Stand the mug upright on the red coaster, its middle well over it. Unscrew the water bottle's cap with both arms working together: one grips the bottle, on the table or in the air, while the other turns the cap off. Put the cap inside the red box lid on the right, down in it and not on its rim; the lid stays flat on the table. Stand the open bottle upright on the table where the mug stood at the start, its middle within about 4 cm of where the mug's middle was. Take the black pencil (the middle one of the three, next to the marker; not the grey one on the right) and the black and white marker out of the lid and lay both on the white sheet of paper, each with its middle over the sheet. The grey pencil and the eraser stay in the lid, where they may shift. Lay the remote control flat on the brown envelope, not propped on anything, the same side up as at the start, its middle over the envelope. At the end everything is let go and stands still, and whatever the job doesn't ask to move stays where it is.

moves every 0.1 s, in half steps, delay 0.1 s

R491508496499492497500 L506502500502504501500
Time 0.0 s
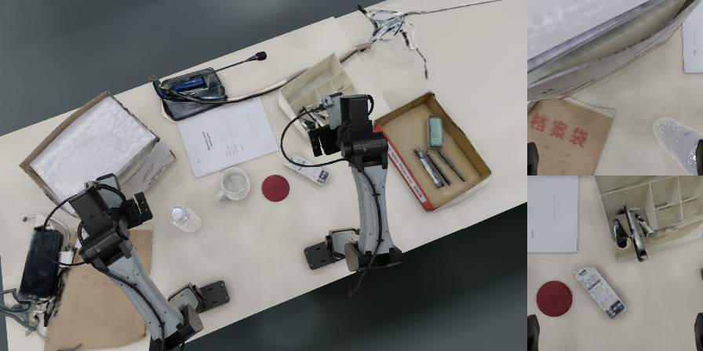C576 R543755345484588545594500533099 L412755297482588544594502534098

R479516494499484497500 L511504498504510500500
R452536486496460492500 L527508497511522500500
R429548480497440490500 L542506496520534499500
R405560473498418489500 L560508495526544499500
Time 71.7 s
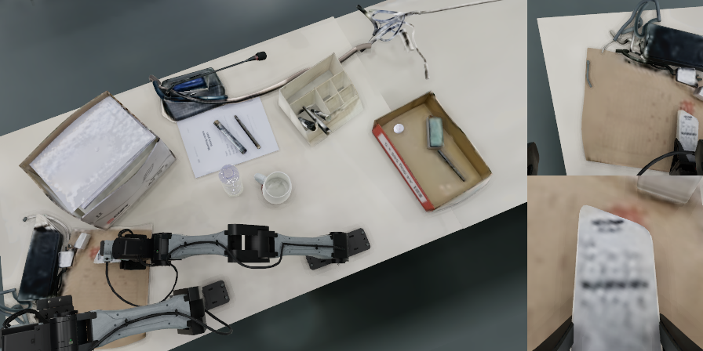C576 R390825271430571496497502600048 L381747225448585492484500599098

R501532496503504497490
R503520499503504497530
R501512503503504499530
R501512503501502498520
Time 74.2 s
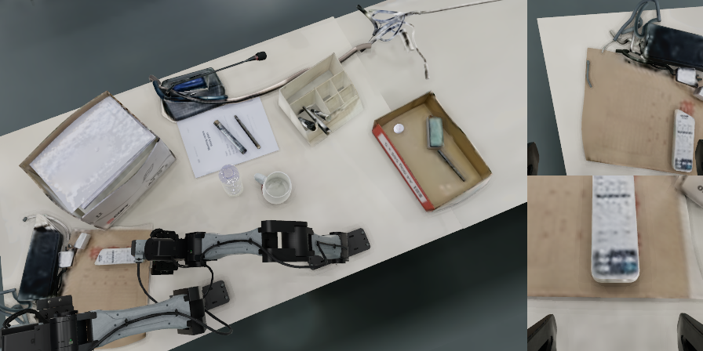C576 R416813271433574499498501600077 L381747225448585492484500599098

R504464501500500506500
R504464501500500506500
R504468501
R504478501
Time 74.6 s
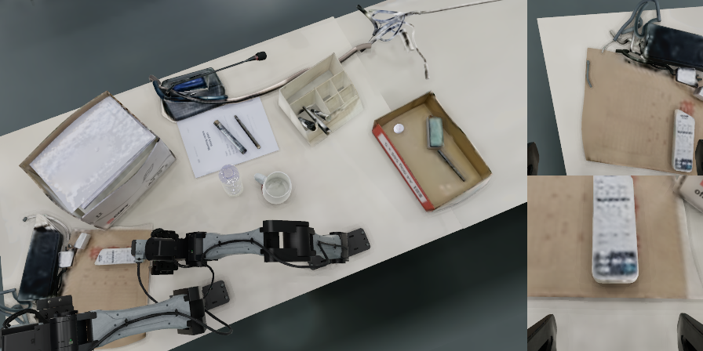C576 R417811271432573498498501600077 L381747225448585492484500599098

R502492501
hold
R503504499
R503504499
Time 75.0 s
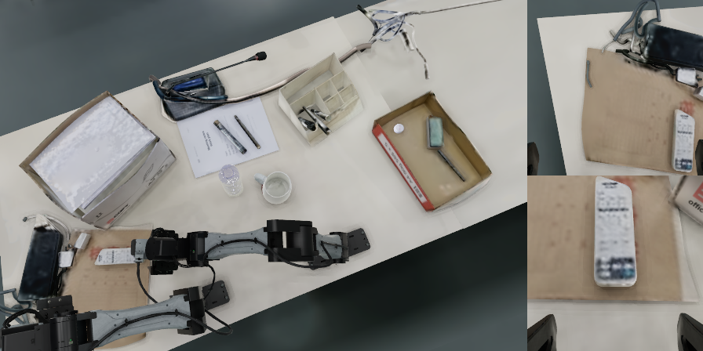C576 R417808271430572498498501600077 L381747225448585492484500599098

R503504499
hold
hold
hold
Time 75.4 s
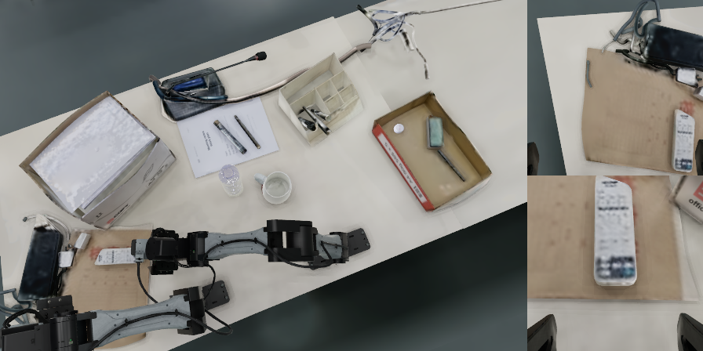C576 R417809271431572498498501600077 L381747225448585492484500599098

hold
hold
hold
hold
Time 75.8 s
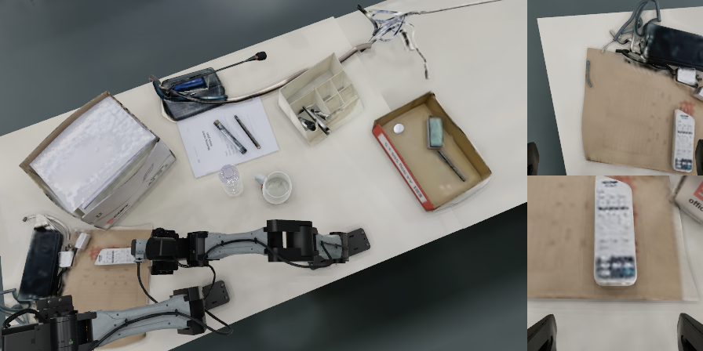C576 R417809271431572498498501600077 L381747225448585492484500599098

hold
hold
hold
hold
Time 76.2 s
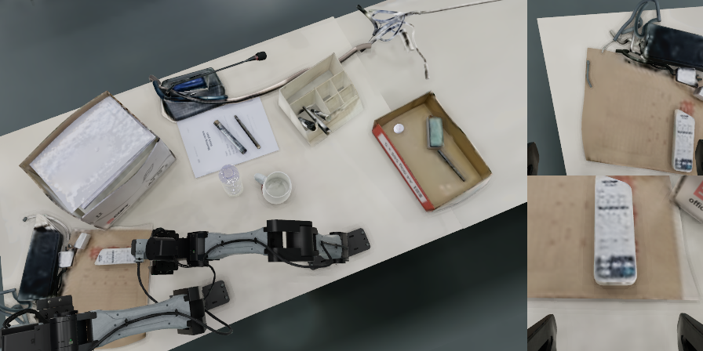C576 R417809271431572498498501600077 L381747225448585492484500599098

done
